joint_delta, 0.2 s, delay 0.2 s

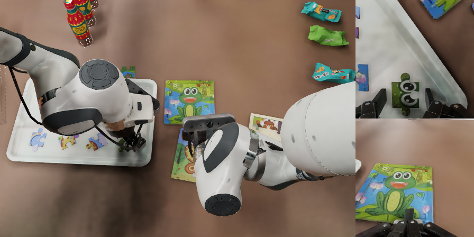R joints 64 33 -3 -124 -104 139 149, 393 -57 19, 78 9 -62, 11 -99 0, 0. L joints -20 23 -26 -136 26 156 -31, 328 154 13, 0 0 -100, -60 -80 0, 62. Camera 8 -14 861, 42 3 -91, 4 -100 -1

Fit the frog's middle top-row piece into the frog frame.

R494521502511502513500500 L501500499499501501504446
